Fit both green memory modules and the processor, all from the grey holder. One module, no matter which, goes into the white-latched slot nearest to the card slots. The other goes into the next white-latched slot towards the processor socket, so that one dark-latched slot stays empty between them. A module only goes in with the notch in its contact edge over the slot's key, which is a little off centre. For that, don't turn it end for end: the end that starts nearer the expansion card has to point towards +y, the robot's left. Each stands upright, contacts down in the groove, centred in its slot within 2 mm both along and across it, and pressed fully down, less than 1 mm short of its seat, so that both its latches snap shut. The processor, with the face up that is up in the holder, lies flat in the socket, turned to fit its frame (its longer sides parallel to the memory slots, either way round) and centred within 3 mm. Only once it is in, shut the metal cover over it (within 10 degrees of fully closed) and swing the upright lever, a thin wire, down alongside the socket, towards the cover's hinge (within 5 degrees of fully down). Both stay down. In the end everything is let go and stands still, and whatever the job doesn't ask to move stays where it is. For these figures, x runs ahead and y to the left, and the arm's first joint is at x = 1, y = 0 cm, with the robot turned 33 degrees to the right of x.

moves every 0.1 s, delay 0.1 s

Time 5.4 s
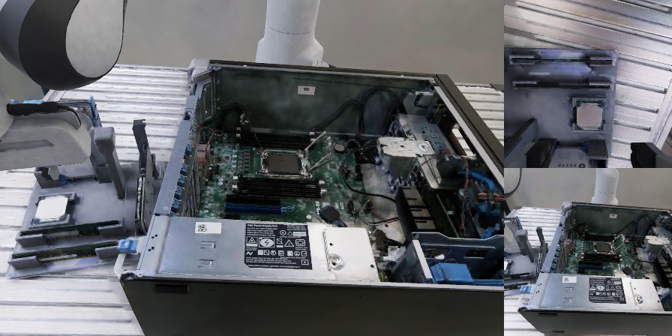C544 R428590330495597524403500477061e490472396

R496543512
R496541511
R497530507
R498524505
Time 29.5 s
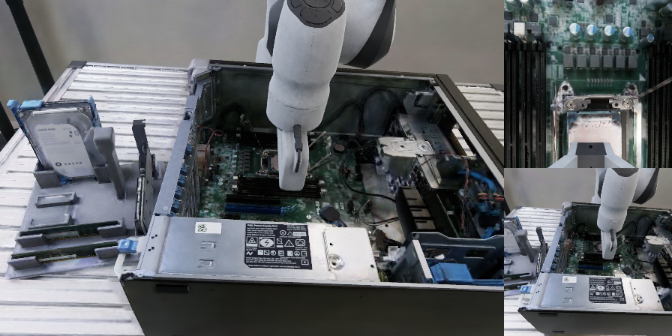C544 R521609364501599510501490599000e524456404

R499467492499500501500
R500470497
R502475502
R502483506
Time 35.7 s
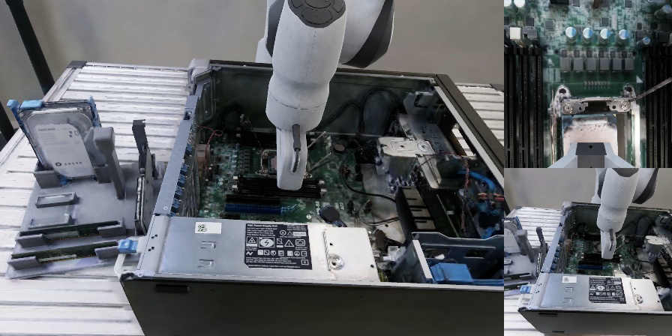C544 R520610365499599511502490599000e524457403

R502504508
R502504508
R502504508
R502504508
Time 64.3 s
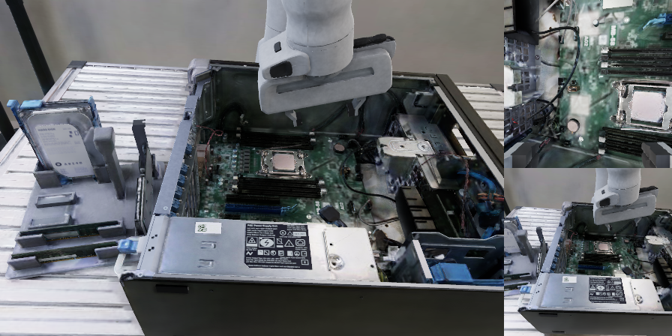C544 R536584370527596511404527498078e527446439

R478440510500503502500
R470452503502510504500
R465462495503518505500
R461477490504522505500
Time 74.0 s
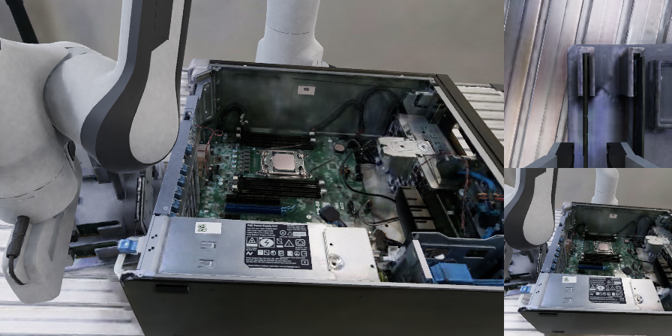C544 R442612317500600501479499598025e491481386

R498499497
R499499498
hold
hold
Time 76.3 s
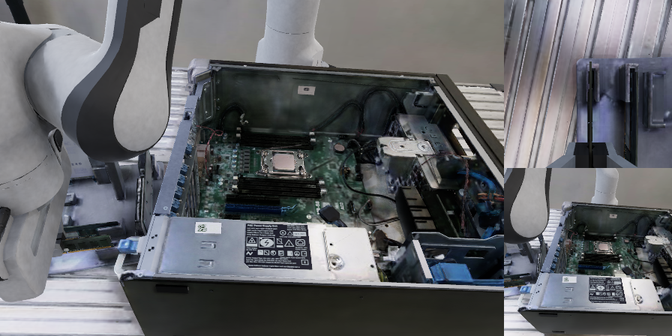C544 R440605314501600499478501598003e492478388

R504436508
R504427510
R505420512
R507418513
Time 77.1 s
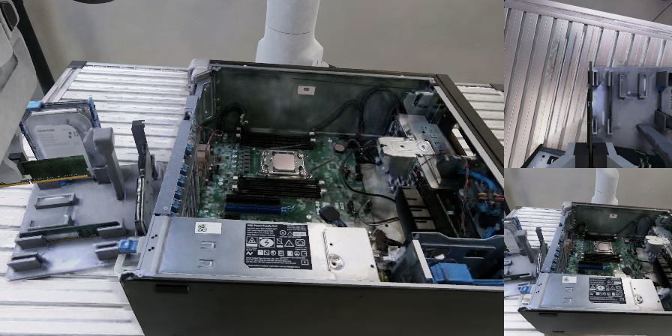C544 R444567314502600498478503597003e501461403

R550486534503506503498
R549494534503506503498
R548496533502507503498
R548496531500507504498
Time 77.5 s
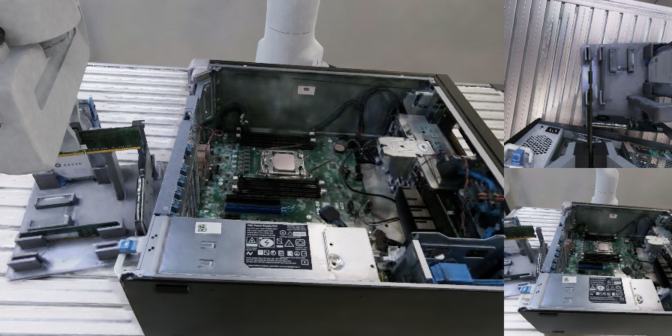C544 R459563320503600500481500598003e508454411

R534495524499505504498
R534495524499505504498
R535495525499506504498
R541496526499506504498
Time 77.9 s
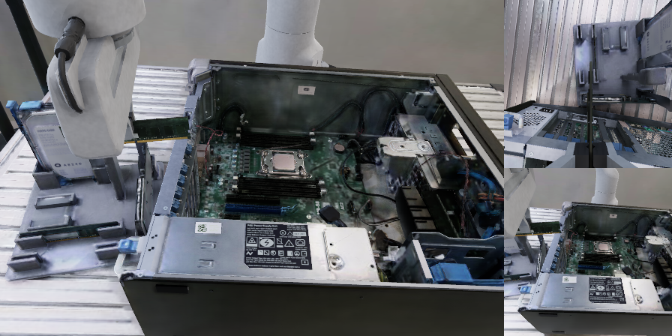C544 R470562325504600501484500599003e513451418

R546496527499506504498
R548496527499506504498
R547496528499506504498
R532495523498505504498
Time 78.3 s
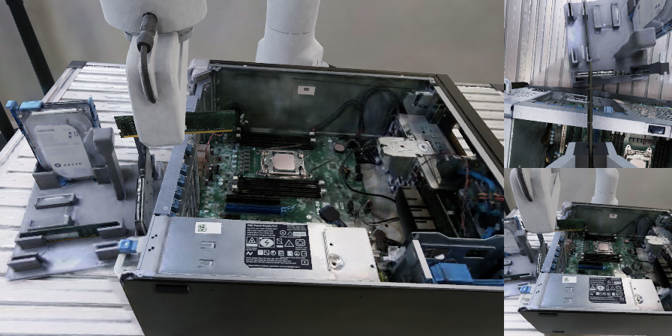C544 R483563331504600502488499599003e517449424

R531496523498505504498
R533496523498506504498
R540497524498506504498
R545498525498507504498
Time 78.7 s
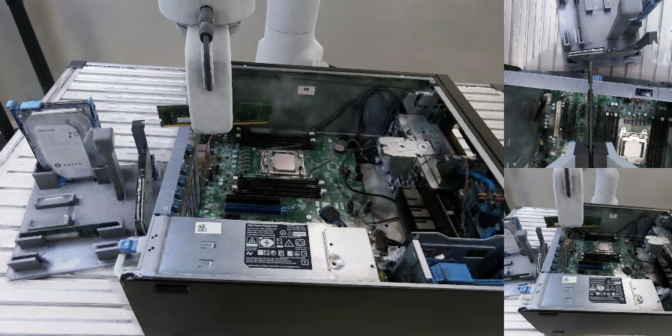C544 R494562336503600502491498600003e521447431

R547500526498508504498
R546501527498508503498
R541511525497507503498
R537520523497506502498
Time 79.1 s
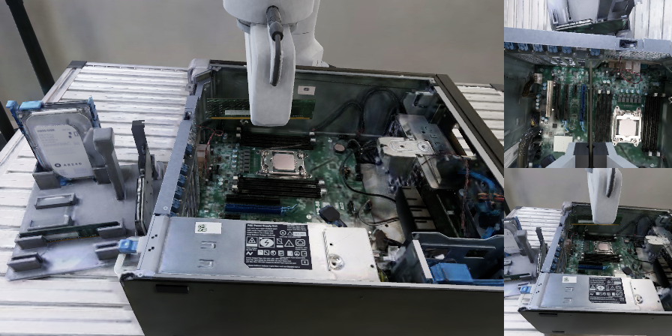C544 R508563341502600503495497600003e525446436

R533527521497506502498
R523536516498505501498
R514542510498504501498
R508548506498504501498
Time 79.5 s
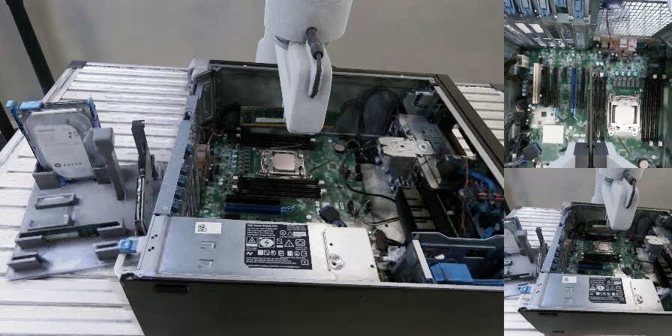C544 R517571346501600501497499600003e526446436

R505551502499504501498
R503550501499503501498
R502541499
R501535499
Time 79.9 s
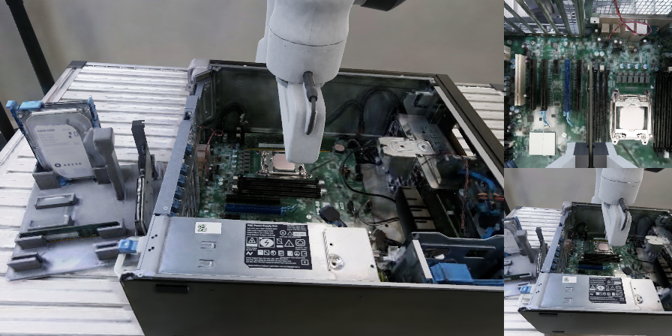C544 R518584348501600501498499600003e524448426

R500528498
R499523498
R498519497
R497516497
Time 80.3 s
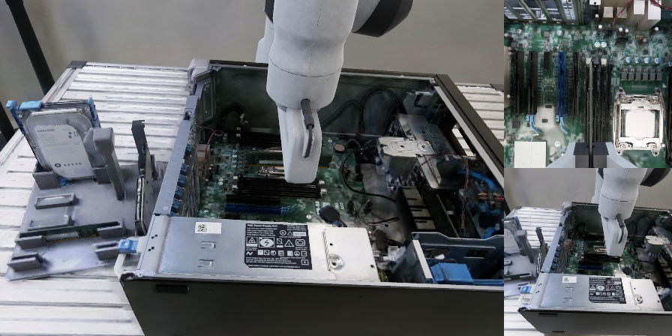C544 R519592348501600501498499600003e522450417

R497514496
R497513496
R497513496
R497512496
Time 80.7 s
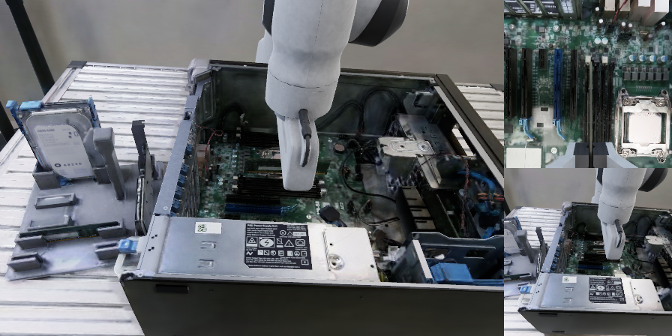C544 R519595349501600501498499600003e521452414

R498511496
R499509496
R499507496
R499505496
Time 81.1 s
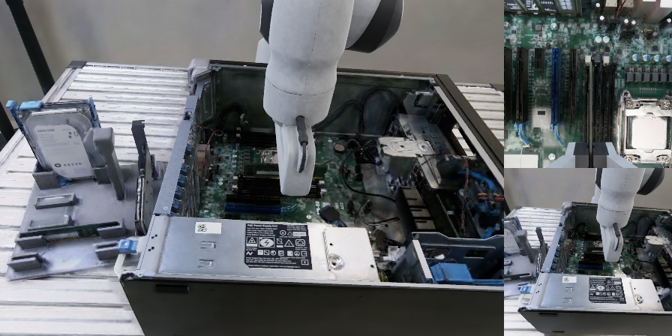C544 R518598349501600501499499600003e520453411

R499504496
R500503496
R500503497
R500502497
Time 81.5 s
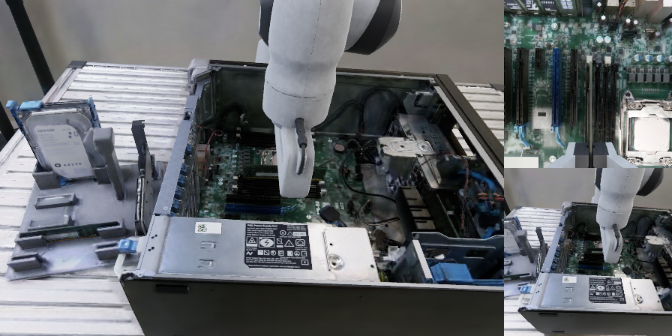C544 R518598348501600501499499600003e520453410

R501502498
hold
hold
hold
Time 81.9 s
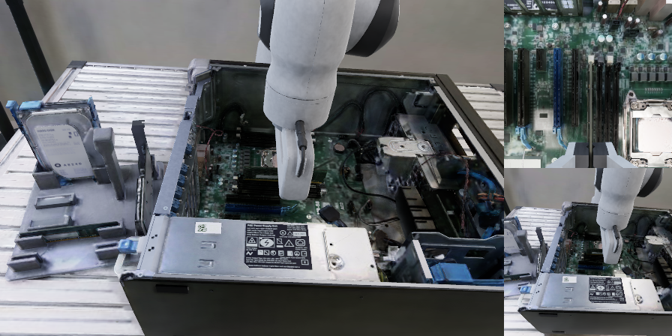C544 R518599347500600500500500600003e520454409

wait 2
R498501501
R497502501
R498505501
R499507501
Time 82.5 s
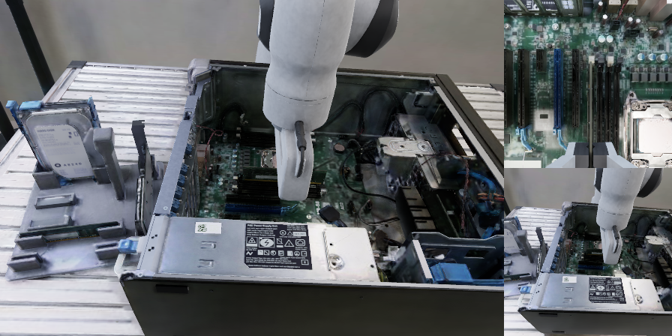C544 R518599347500600500500500600003e519454409

R500508500
R500509500
R500508500
R500508499
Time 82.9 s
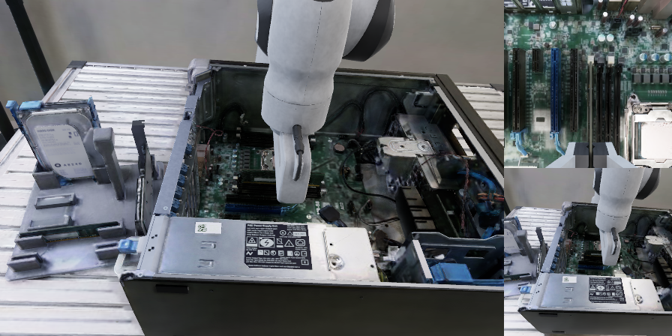C544 R518601348500600500500500600003e519455407

R500507499
R500506499
R501505499
R501505500
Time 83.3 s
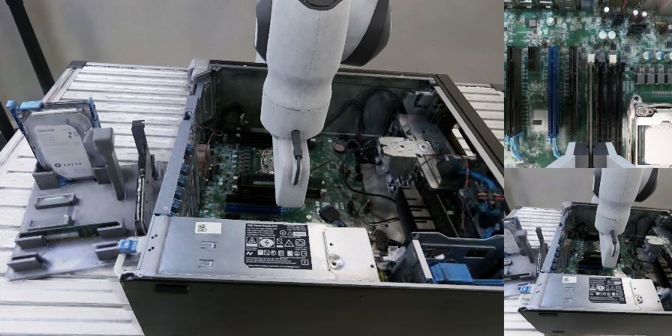C544 R518603348500600500500500600003e519456405

R501504500
R500504500
R500503499
R500503499
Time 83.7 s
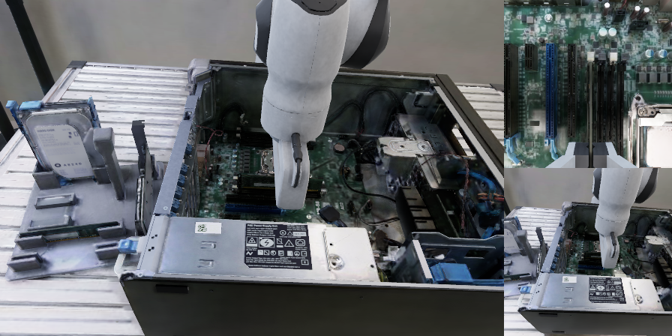C544 R518604348500600500500500600003e519457404

R500503499
R500503499
R500503500
R500503500
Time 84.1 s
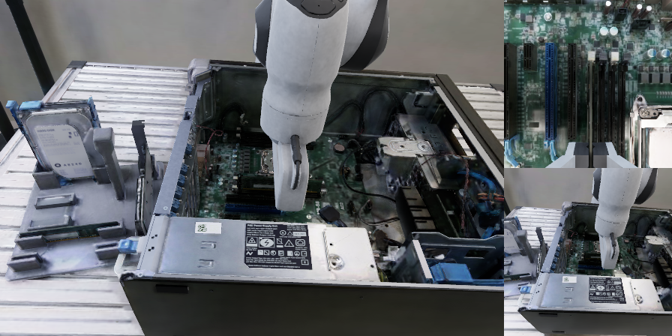C544 R518605348500600500500500600003e519457403

R500504500
R501504500
R501504499
R501505499
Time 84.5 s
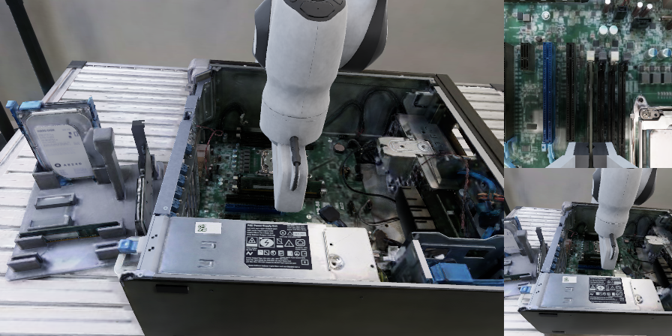C544 R517605348500600500501500600003e518458402

R501506499
R501507499
R500507499
R500506499
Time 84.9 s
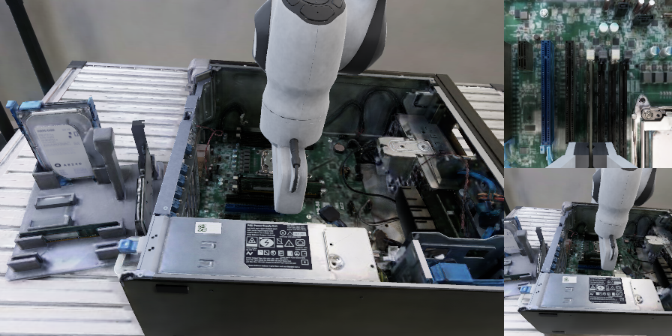C544 R518606348500600500501500600003e519458401

R500506499
R500506499
R500505499
R501504499
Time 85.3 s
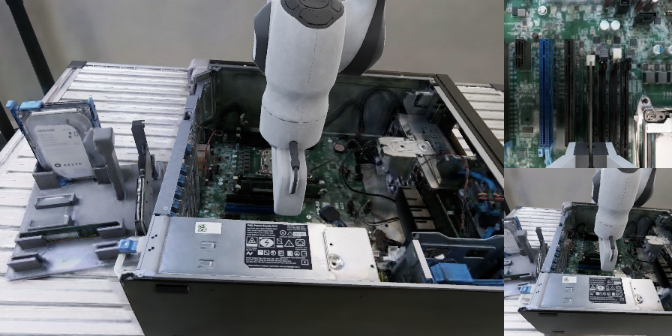C544 R518607348500600500501500600003e518459400

R501502499
R500501499
R500501499
R500501499
R500501499
R500501499
R500501499501499500522
R500501499501499500522
R500500499501500500518
R501500501
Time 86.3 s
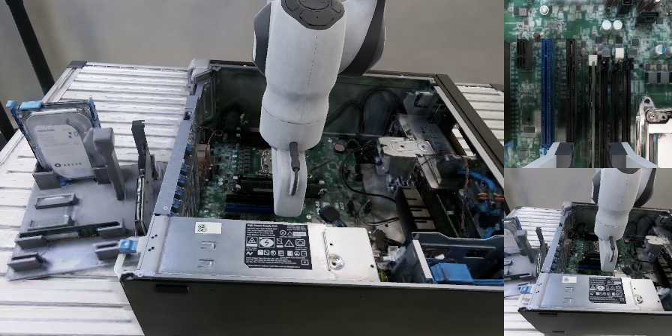C544 R518607347500600500501500600026e518459400

R501499502
R501499502
R501498502
R501498502
R500495502
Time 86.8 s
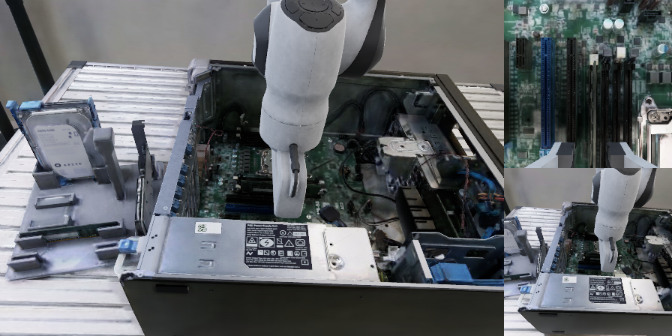C544 R518608347500600500501500600024e518459400

R500491501
R500480500
R500469500
R500447500
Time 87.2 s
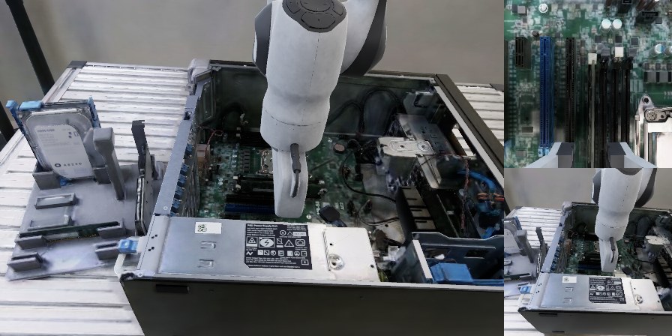C544 R518607347500600501500499600024e519458402

R498430502
R496416504
R496410508
R487412508
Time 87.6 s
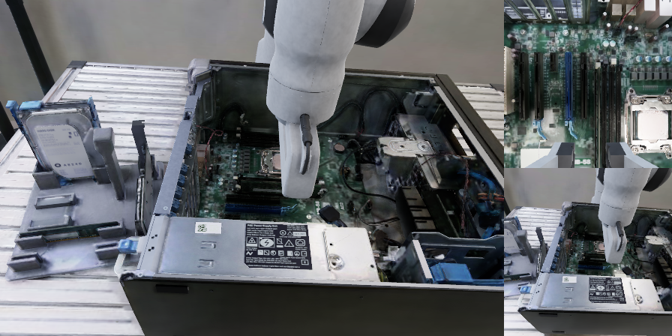C544 R519590344500600502501498600024e522451416

R478417507
R466439503498497500500
R457460497498496499500
R452477493499495498500
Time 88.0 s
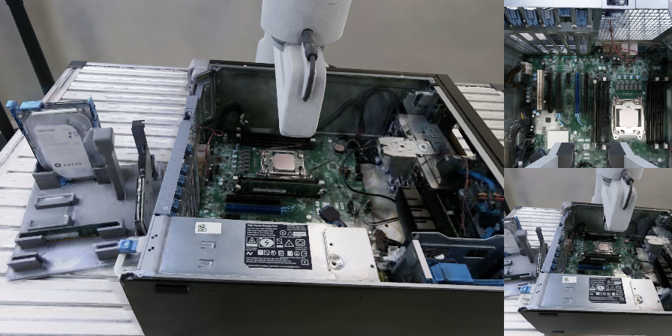C544 R513567344498600501500499600024e526446436

R463490494500496498500
R463497491500496498500
R461501488500496499500
R456502484501495499500
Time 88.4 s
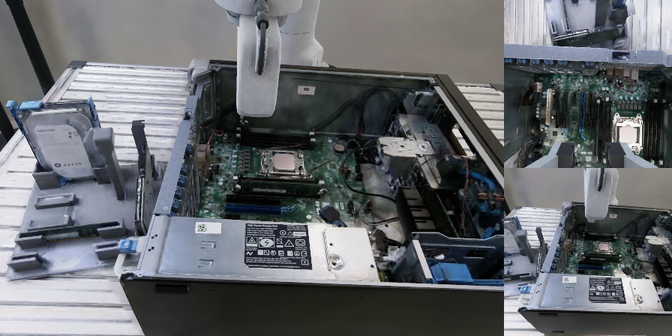C544 R501563342499600499496500600024e524446438

R461503486501496499500
R459504485501496500500
R457504485501496500500
R452503484501495500500
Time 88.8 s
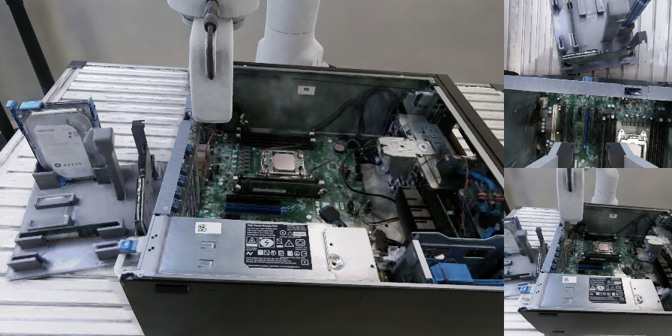C544 R491563338500600499494501600024e521447433

R460503487501496500500
R458503486501495500500
R456503485501495500500
R452502483501495500500
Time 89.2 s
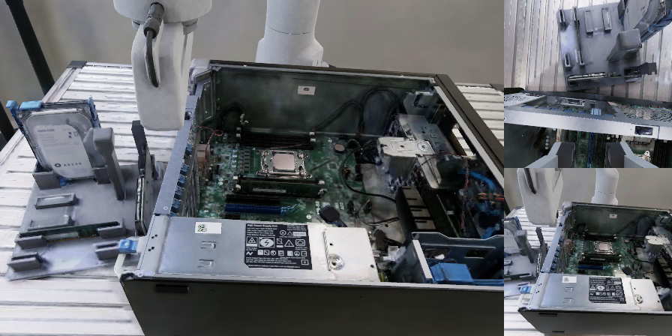C544 R480563334500600499490501600024e518448427

R459503486501496500500
R458503486501496500500
R456504485501495500500
R452503484501495500500
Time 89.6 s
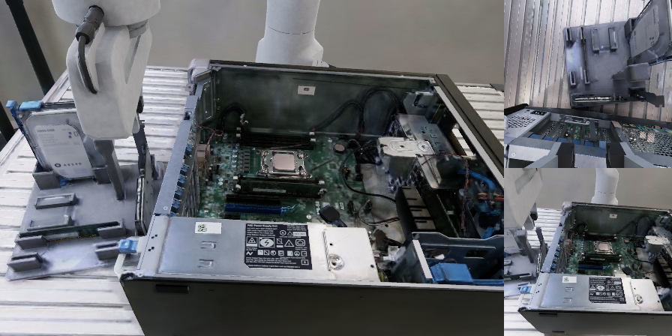C544 R468563330500600499487501599024e514450421

R459503486501496500500
R458505486501495500500
R457508485501494499500
R453509483500493499500
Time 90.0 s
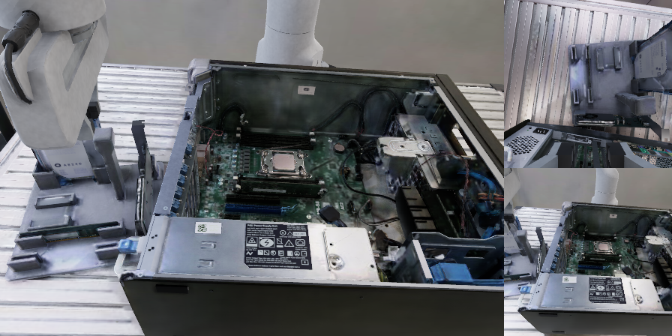C544 R457563326499600500483500599024e509453416

R461509486500495499500
R465520487500497499500
R471529488
R473535489
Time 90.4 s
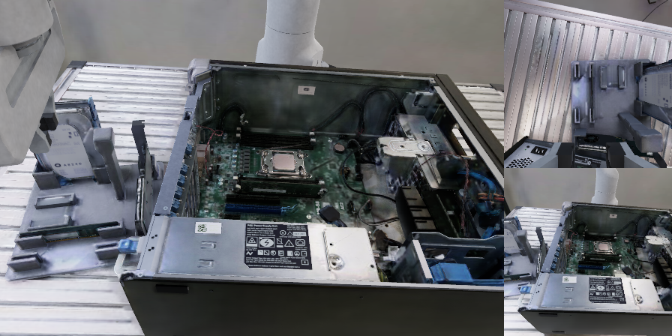C544 R446566323499600501479499598024e504456409

R478529490
R483527491
R488524493497499499500
R491522494497499500500
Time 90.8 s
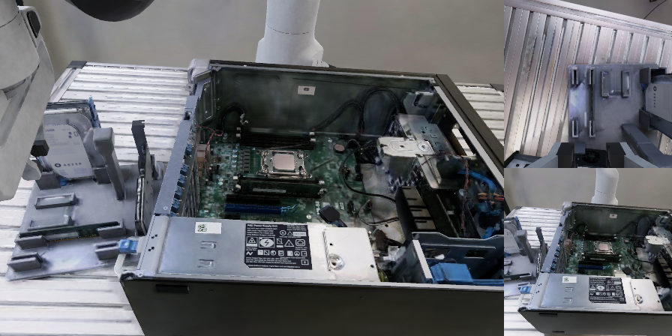C544 R442575322500600503479497598024e500461404

R492520495497499500500
R492518496497500500500
R492515496497500500500
R493513496496500500500
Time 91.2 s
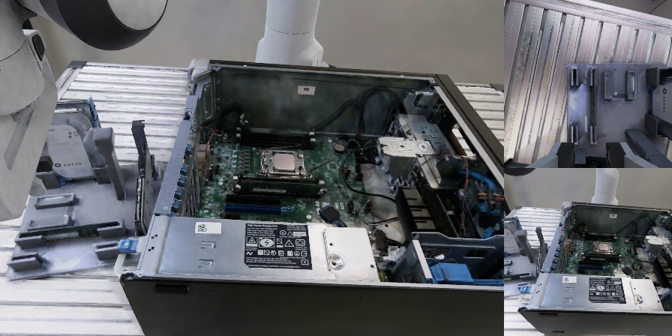C544 R442580321500600503478497598024e499463401

R493512496496500500500
R493512497496500500500
R493511497497499500500
R493508497497499500500
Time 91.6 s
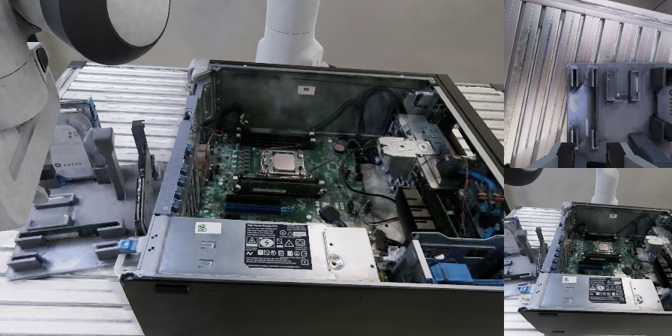C544 R442583321500600503479497598024e498465399

R493505497497499500500
R493503497496500500500
R493502497496500500500
R495502498
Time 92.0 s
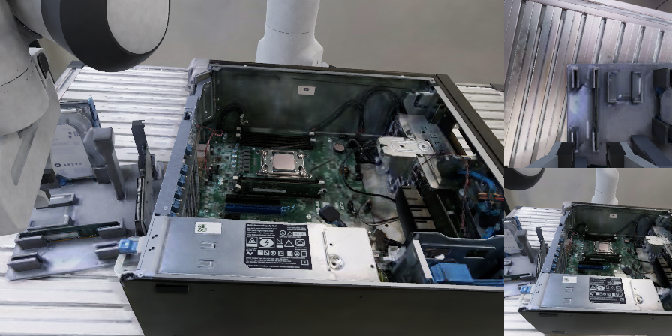C544 R441585321500600502478498598024e497465399

R497502499
hold
hold
hold
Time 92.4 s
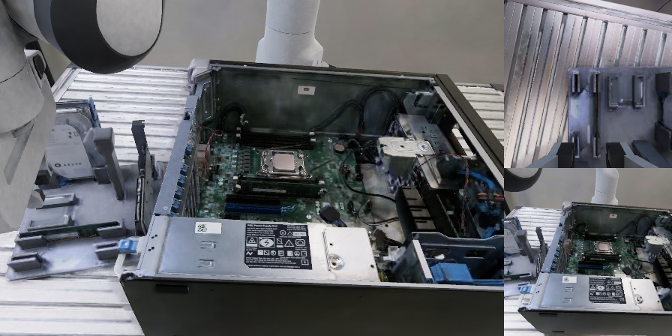C544 R440585321500600500478500598024e496466398

hold
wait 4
R498510503
R497521505
R496532507
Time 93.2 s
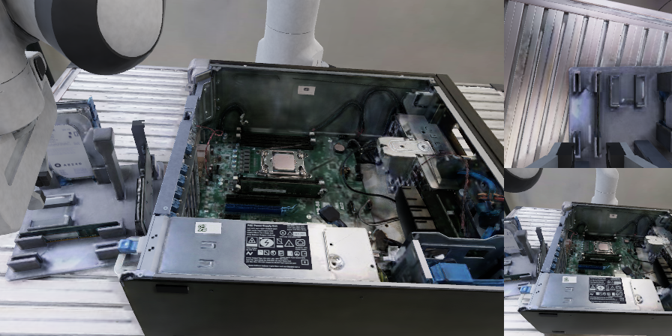C544 R440586320500600500478500598024e496466398

R496539508
R497542507
R499541504
R500529502
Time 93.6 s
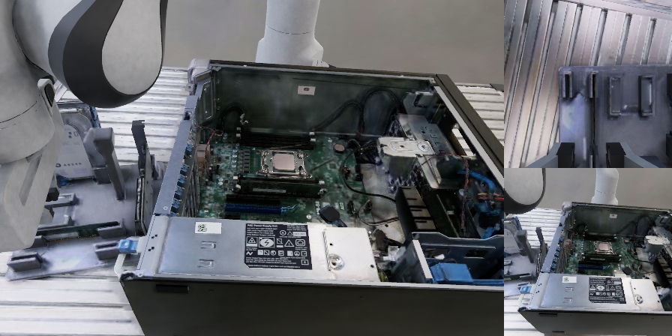C544 R438597322500600500479500598024e493471395

R500524500
R499520498
R499516498
R499516498
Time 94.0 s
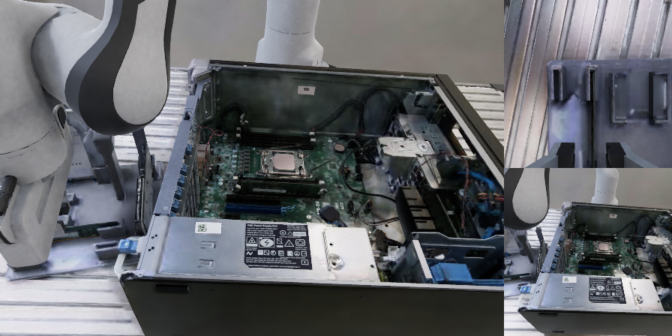C544 R438605323500600500479500598024e491475392

R499515498
R499511498
R499510498
R499509498
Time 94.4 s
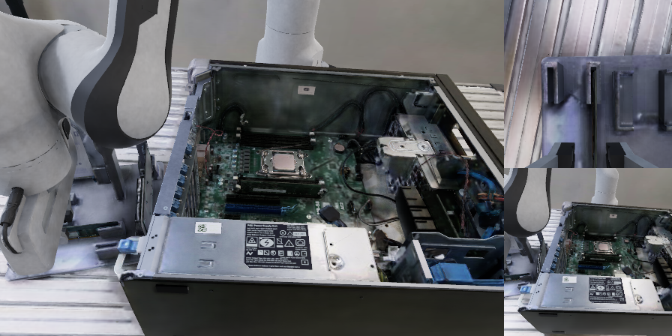C544 R438609323500600500479500598024e490477390

R500508499
R500508500
R501506502
R502505502
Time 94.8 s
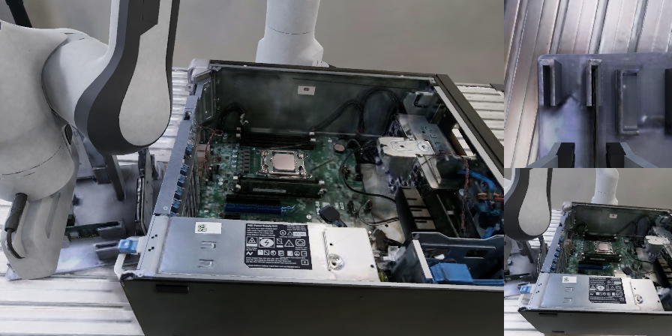C544 R439611323500600500479500598024e489478389

R502503503
R503502504
R503501504
R503500504
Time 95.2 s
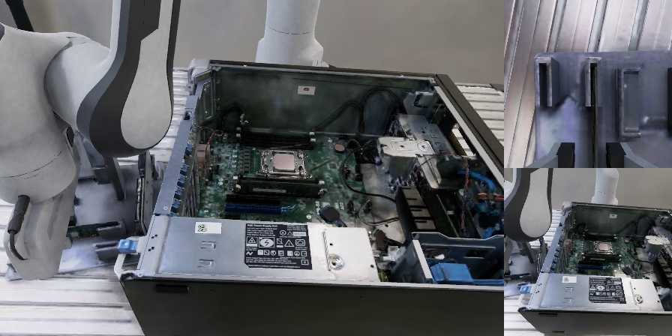C544 R439612323500600500479500598024e489479389

R503500504
R503500504
R503500504
R503500504
R503500503
R502499503
R501498502
R501497501
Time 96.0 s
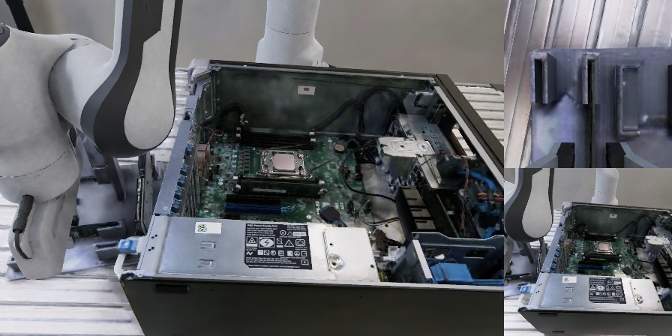C544 R439613324500600500478500598024e489479389

R501497500
R500497500
R501497500
R501497501
R501498501
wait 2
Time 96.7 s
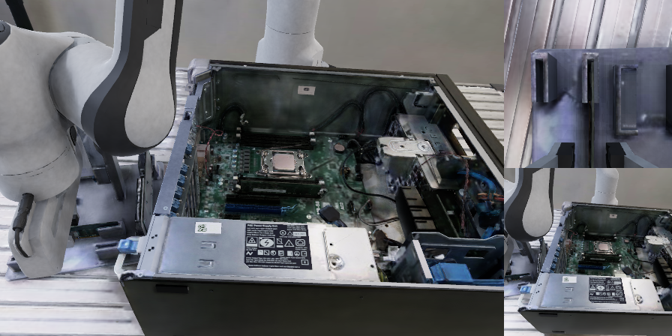C544 R439612324500600500478500598024e489479389

hold
hold
R500500500501499500477
R500500500501499500477
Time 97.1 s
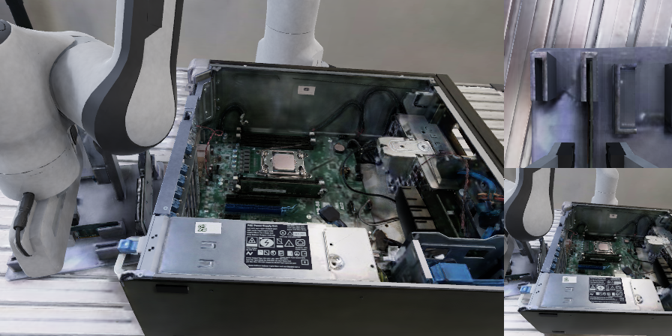C544 R439612324500600500478500598016e489478389

R500500500501499500492
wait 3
R500496500
R500491500
R499487500
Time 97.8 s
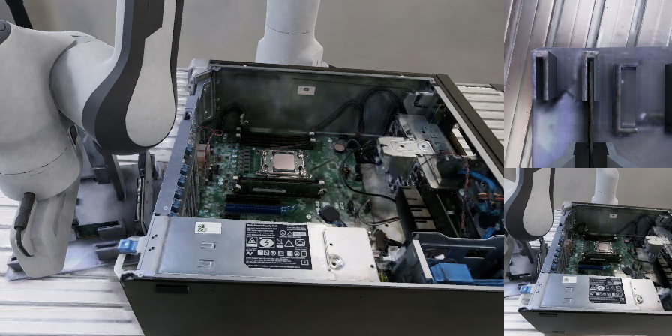C544 R440612324500600500478500597003e489478389

R499484500
R499483501
R499482501
R499478501
